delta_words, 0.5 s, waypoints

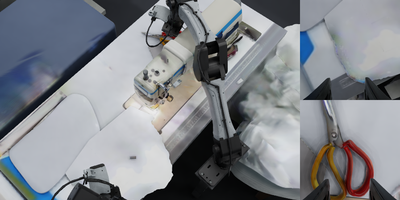R 86 1060 815, -11 96 25, 41 -18 89, 46. L -147 948 141, -29 88 37, 92 16 35, 39. Camera 1128, 0 90 43, 100 0 0

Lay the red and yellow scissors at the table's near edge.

R right 11 down 59 near 7 tipnear 7 ccw 4 open 1 L right 0 tipaway 0 open 1
